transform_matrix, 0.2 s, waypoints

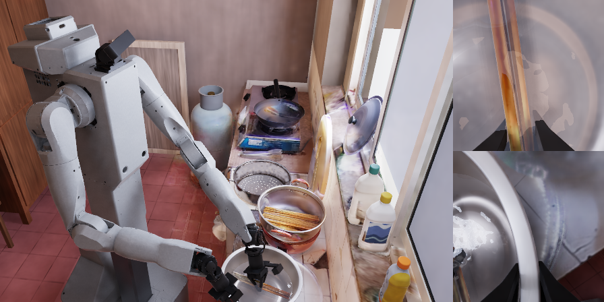R 660 -165 86, 50 11 -86, -34 -89 -31, 17. L 703 -27 28, 33 -31 -89, -7 -95 30, 17. Base. Head 18 54. Camera 1036 -971 1358, -37 74 -56, 89 45 0
right matrix: 0.799 -0.340 0.497 0.660 -0.447 -0.888 0.111 -0.165 0.403 -0.310 -0.861 0.086; gripper: 0.017
left matrix: 0.942 -0.074 0.328 0.703 0.033 -0.950 -0.309 -0.027 0.335 0.302 -0.893 0.028; gripper: 0.017
base: 0.000 0.000 0.000
head: 0.311 0.950

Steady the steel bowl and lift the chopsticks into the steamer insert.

right matrix: 0.802 -0.349 0.485 0.659 -0.452 -0.885 0.111 -0.164 0.390 -0.308 -0.868 0.087; gripper: 0.011
left matrix: 0.942 -0.068 0.328 0.703 0.037 -0.952 -0.304 -0.026 0.333 0.299 -0.895 0.029; gripper: 0.010
head: 0.311 0.955
